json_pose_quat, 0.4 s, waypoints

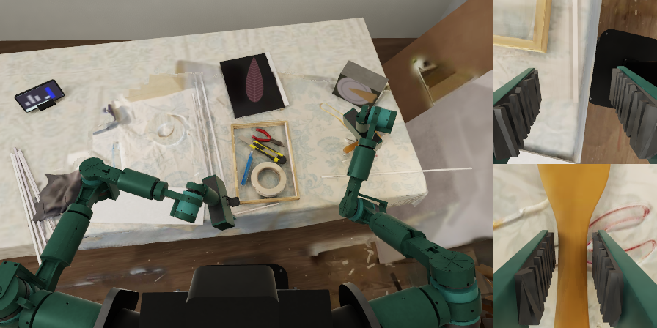R 575 -459 46, 18 -31 -93, -86 -51 0, 25. L 308 29 61, 6 -26 -96, -97 -24 0, 47. Camera 2 -15 1155, 40 -1 -92, -1 -100 1
{"right": {"position": [0.575, -0.459, 0.046], "rotation": [0.090, 0.856, -0.484, 0.158], "gripper": 0.025}, "left": {"position": [0.308, 0.029, 0.061], "rotation": [0.083, 0.779, -0.612, 0.107], "gripper": 0.047}}

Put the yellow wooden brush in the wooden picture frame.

{"right": {"position": [0.572, -0.456, 0.047], "rotation": [0.091, 0.857, -0.482, 0.157], "gripper": 0.008}}
